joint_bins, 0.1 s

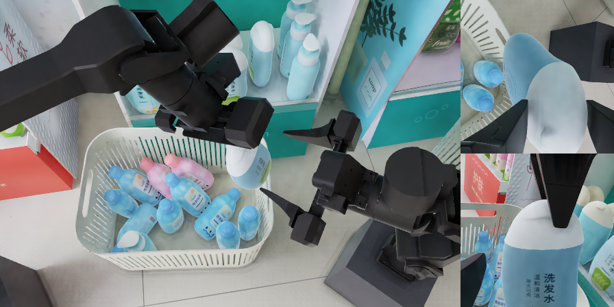R joints 28 23 19 -13 20 -13, 120 -162 389, 56 78 -26, 82 -49 30, 86. L joints -4 124 125 -64 20 -36, 165 -103 387, -12 -53 -84, -52 -69 51, 32. Camera -112 -63 887, 46 -5 -89, -11 -99 0

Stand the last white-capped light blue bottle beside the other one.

126 127 127 130 125 127 254 128 128 128 128 128 128 67
